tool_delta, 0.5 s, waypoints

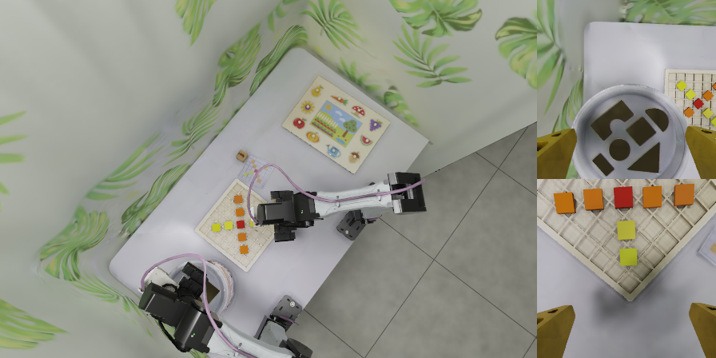R 26 1241 108, -27 96 -1, -9 -2 100, 94. L -235 1059 -85, -36 90 25, 57 0 82, 94. Camera 1352, 0 98 18, 100 0 0

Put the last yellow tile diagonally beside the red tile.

R470499484502493500501 L500500500500500500501
